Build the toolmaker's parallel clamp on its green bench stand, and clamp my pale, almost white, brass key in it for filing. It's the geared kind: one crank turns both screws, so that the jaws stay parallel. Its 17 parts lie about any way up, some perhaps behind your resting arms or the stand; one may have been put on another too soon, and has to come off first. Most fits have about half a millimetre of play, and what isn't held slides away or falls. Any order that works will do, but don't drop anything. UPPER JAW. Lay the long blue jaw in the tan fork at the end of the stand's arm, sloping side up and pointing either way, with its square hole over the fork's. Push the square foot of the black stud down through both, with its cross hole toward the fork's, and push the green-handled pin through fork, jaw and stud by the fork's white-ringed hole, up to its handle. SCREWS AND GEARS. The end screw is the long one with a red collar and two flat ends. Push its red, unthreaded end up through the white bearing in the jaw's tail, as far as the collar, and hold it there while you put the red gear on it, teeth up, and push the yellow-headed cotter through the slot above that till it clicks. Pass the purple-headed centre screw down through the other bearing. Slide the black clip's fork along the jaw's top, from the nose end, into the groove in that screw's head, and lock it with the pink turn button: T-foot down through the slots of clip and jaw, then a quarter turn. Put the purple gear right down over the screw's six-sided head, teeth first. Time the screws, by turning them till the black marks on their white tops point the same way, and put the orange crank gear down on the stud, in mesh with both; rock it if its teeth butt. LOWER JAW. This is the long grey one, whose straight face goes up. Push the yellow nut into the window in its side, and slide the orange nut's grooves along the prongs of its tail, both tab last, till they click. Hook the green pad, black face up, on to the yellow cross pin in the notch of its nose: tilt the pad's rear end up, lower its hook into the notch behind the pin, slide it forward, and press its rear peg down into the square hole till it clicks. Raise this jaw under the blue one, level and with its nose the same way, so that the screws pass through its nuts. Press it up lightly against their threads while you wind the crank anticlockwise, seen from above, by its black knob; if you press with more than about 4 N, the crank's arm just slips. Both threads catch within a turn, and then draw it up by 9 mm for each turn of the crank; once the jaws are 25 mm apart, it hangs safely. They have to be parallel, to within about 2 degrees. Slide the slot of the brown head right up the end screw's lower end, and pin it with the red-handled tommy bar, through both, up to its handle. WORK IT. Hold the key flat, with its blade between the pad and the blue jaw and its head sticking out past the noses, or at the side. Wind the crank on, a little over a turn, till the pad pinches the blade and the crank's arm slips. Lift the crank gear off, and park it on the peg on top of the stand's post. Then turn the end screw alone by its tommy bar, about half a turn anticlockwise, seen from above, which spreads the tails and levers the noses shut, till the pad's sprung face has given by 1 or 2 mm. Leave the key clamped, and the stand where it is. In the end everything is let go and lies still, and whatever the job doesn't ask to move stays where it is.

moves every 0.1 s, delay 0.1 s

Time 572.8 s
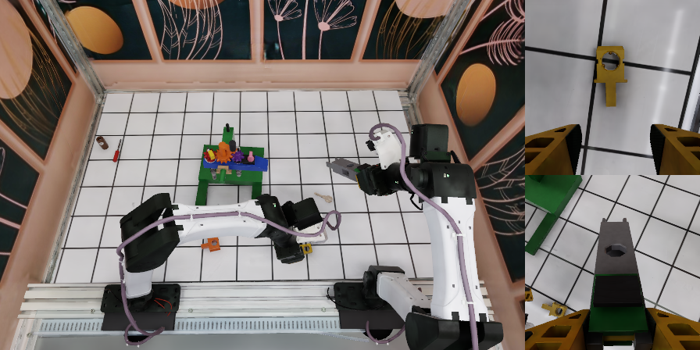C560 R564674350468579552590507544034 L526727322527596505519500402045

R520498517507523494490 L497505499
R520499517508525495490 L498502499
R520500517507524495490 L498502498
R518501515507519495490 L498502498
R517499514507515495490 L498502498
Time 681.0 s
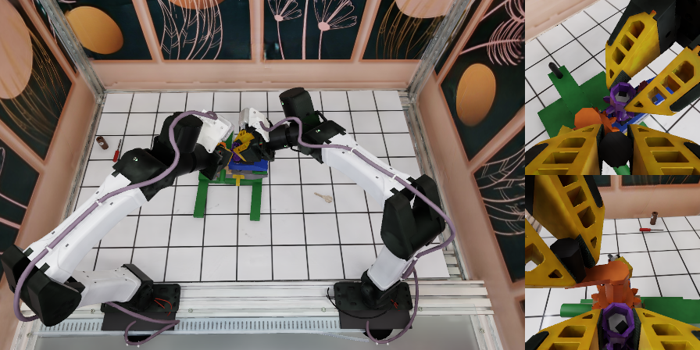C560 R488676369407537503503500600020 L483674367548564561578501437016

R500507512504512499490
R499507508503510499490
R497507503503508500490
R497507503503506500490
R499509501501503499490
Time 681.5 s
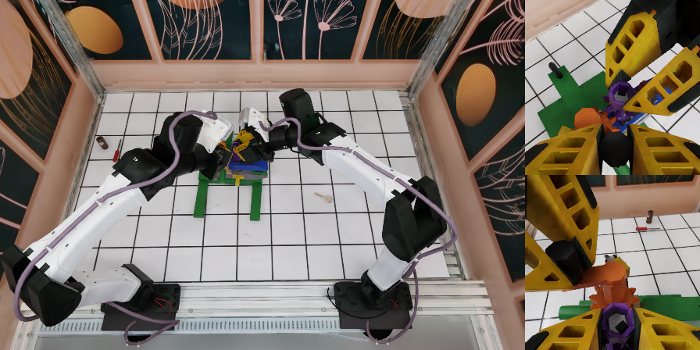C560 R487676369407537506507501600020 L483674367548564561578501437016

R500510499500500499490
R502510502
R503510505501499498490
R503510506
R501509505501500498490
R499511504501502498490
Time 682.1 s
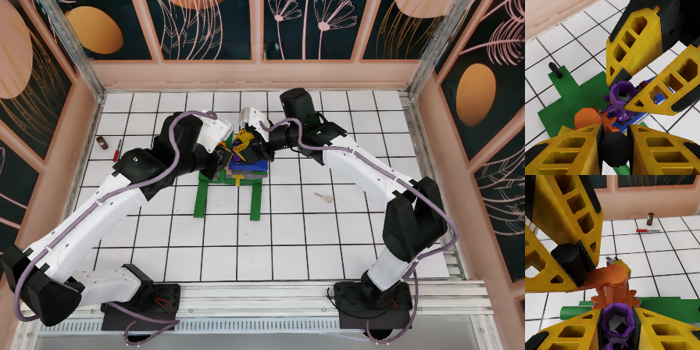C560 R488674369407537505505500600020 L483674367548564561578501437016

R499515505500503497490
R500515506500503497490
R501515506500503497490
R501515506500504497490
R501515506500503497490
R501515506500503497490
R501515506500503497490
R501515506500503497490
R501514506500503498490
R500513505500503498490
R500510504
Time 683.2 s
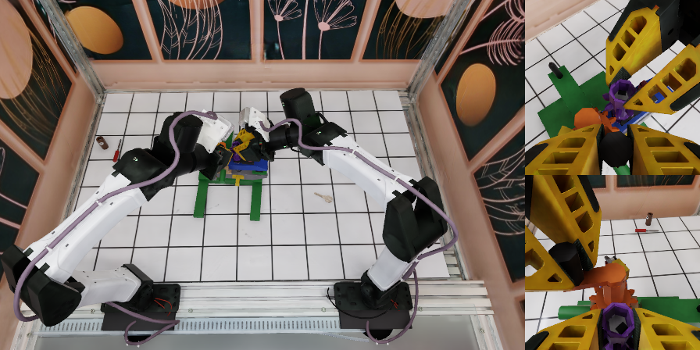C560 R488676369407537506506499600020 L483674367548564561578501437016

R500505504
R500504503
R500504503
R500504503
R499502501500501500490 L493500498
R499499499500500500490 L486500497
R499497498500499501490 L479500499
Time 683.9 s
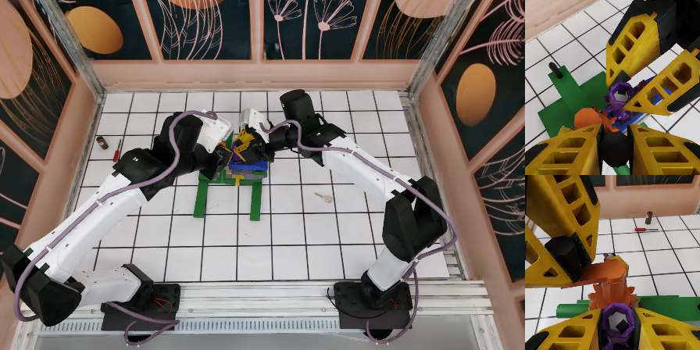C560 R488676369407537506506499600020 L483674367548564561578501437016

R499494496 L476500501
R499494496 L477500507
R499495496 L478500512
R499495496 L482500517
R499495496 L487499521501501503490
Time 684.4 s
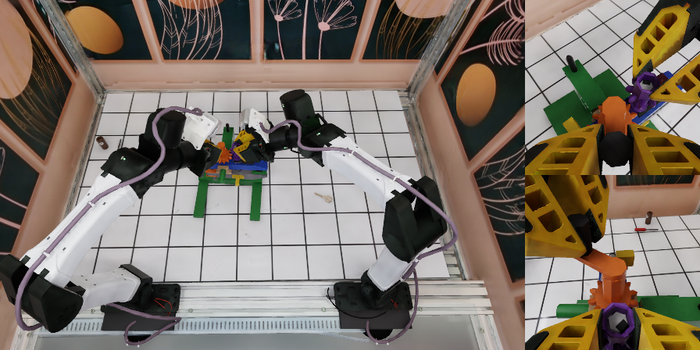C560 R488676369407537506506499600020 L477674369550563560578498438016

R499495496 L493499524501500503490
R499495496 L497499527501500503490
R499495497 L505499525
R499495497 L511499523
R499495497 L509499517
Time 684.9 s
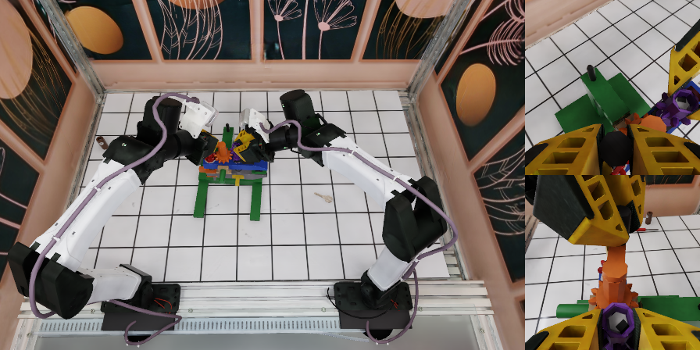C560 R488676369407537506506499600020 L475674377548564560579499438016

R499495497 L511499512
R499495497 L512499509
R499495497 L513499509
R499495498 L511499507
R499496498 L510499505
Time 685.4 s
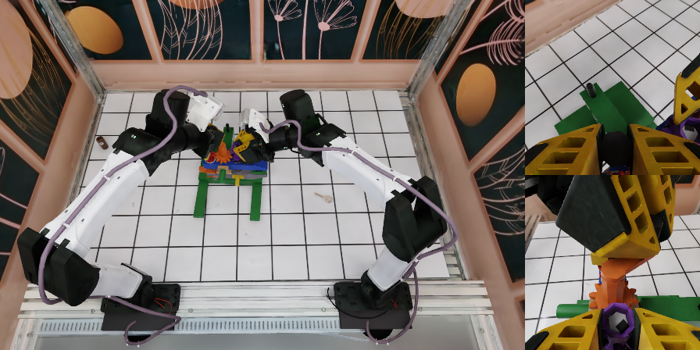C560 R488676369407537506506499600020 L478674381549563561578500437016

R499496498 L510499504
R499496498 L511499503
R499496498 L509500503
R500496498 L505500502
R500496498 L502500501
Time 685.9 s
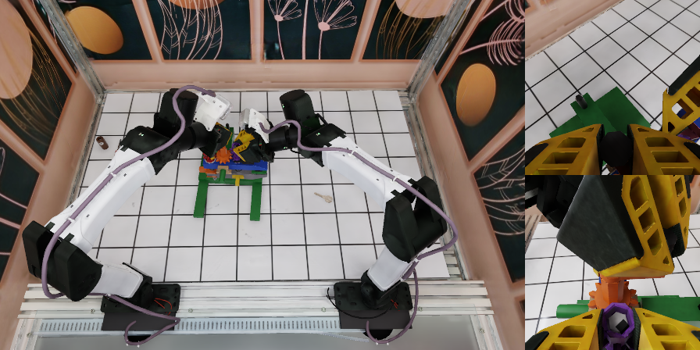C560 R488676369407537506506499600020 L482674381550562560577501436016

R500496498 L500500501498498501490
R500496498 L500500502498498501490
R500496498 L500500502498498501490
R500496498 L500500502498498501490
R500496498
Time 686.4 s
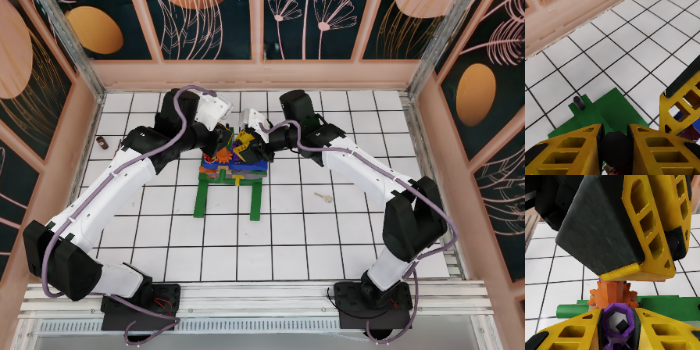C560 R487676369407537506507499600020 L483674381550562560577500436016

R500496498 L498500501
R500496498 L496500501
R500496499 L496500501
R500496499 L497500501
R500496499 L497500501
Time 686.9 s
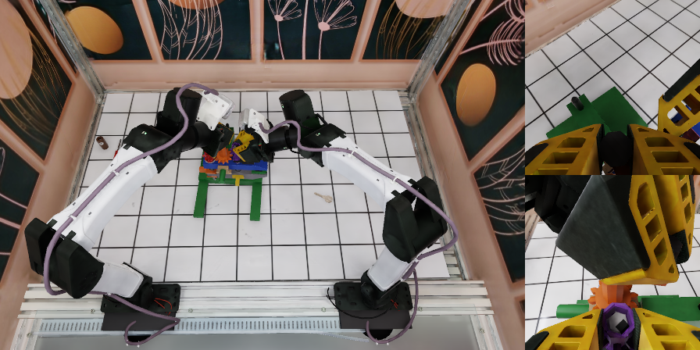C560 R487676369407537506507499600020 L483674381549563560577500436016

R500496499
R500496499
R500496499
R500497499
R500497499
R500497499
R500497499
R500497499
R500497499
R500497499
R500497500
R500497500
hold
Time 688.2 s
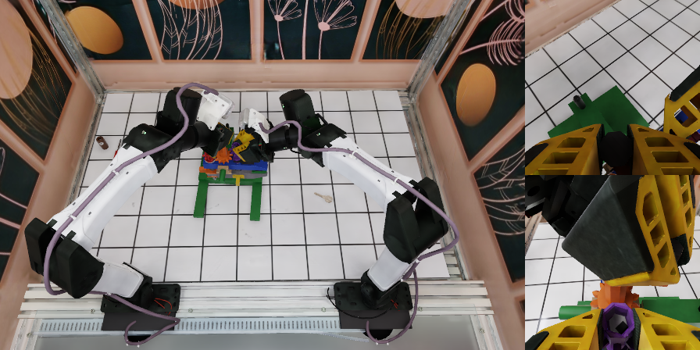C560 R487675369407537506506498600020 L483674381548564560578500437016

R500504501
R500505501
R500505501
R500507501498499500490 L498500500
R500508500 L496500501
R502510502497498499490 L495500500
R503512504497498499490 L494499500
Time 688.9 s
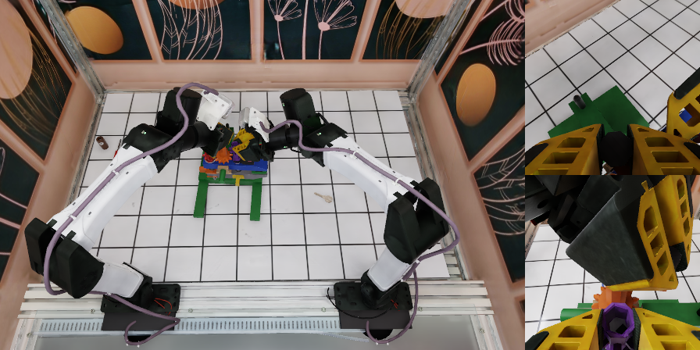C560 R487674368407536506506498600020 L483674382548564560578500437016

R503514504497497498490 L496499499
R503516505497498498490 L496499499
R501519504497499497490 L497499499
R500523503495501496490 L497499499
R500525504495503496490 L497499499
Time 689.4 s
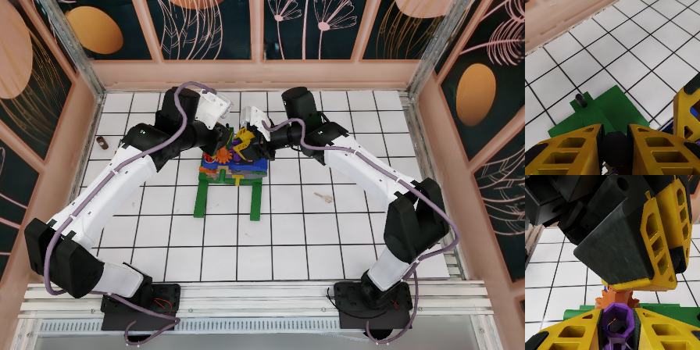C560 R488673368406534504503498600020 L482674382549564560578499437016

R500527504495504496490 L497499499
R502528505495504495490 L498499499
R503530506495504495490 L498499499
R503529506495504495490
R503529506495504495490
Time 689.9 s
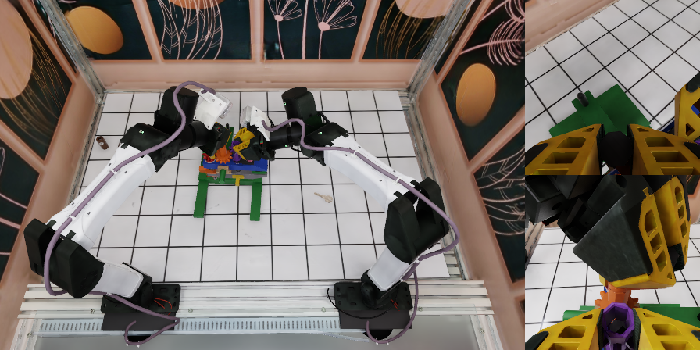C560 R488673368406534504504498600020 L482674382548564559578499437016

R503529506495503495490
R503529506495503495490
R503529506495503495490
R503527506495503495490
R502521505496503496490
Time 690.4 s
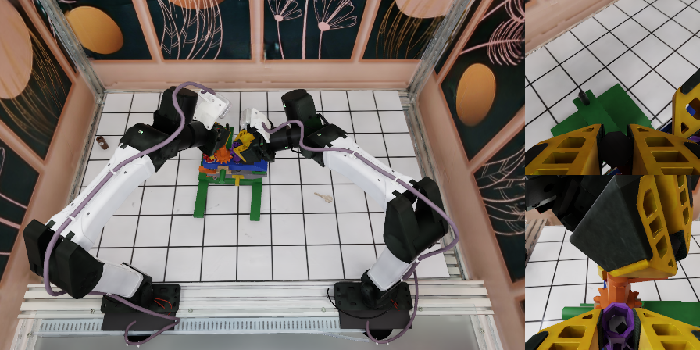C560 R488675368406534504504499600020 L481674382548564559577500437016

R502519504496503496490
R502518504496503495490
R502518504496502495490
R502518504496502495490
R502518504496503495490
R502518503496502495490
R502518504496502495490
R502518504496502495490
R502514503497502496490 L504500500
R502510502498502497490 L505500499
R502507502499501498490 L504500500
R502503501499501499490 L504500500
R501503499 L504500500
R499504496 L503500500
R498504495499502500490 L504500500
